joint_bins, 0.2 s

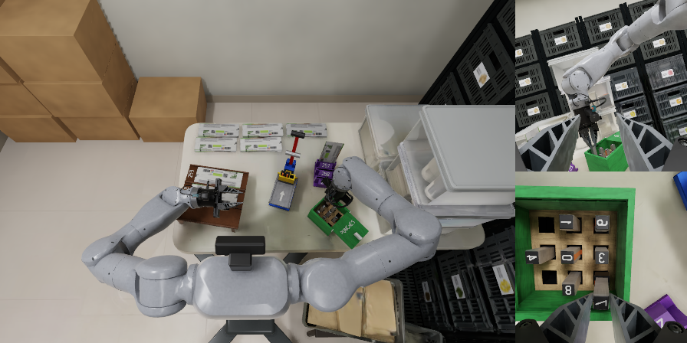R joints 13 -21 -38 -94 -3 -19 61, 377 -352 97, 1 6 -100, 74 67 4, 14. L joints 62 -34 -33 -97 -60 -37 -58, 311 19 271, -8 -97 22, -96 3 -26, 33. Camera -91 -32 1212, 48 -1 -88, -1 -100 1

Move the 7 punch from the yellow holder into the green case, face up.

126 127 127 129 127 129 125 0 128 128 128 128 128 128 128 104
